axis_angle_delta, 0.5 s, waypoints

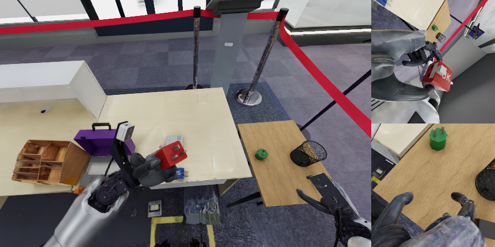R 323 -469 71, 49 35 -80, 60 -80 1, 64, tips 72 71 134, 63 154 132, 38 110 68, 21 117 74, -1 120 70. L 350 12 335, -25 -63 73, -55 72 43, 47, tips 54 -90 137, 45 -156 139, 17 -116 74, -1 -125 83, -22 -128 77. Camera 227 -33 638, 58 1 -82, -3 -100 -3

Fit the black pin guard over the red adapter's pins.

right position: -2.1 -13.0 0.1; rotation: 0.14 -0.09 -0.99 14.5; gripper: 6.8; thumb: 0.0 0.0 0.0
left position: 0.0 0.0 0.0; rotation: 0.14 0.02 0.99 0.1; gripper: 3.4; thumb: 0.0 0.0 0.0; index: 0.0 0.0 0.0; middle: 0.0 0.0 0.0
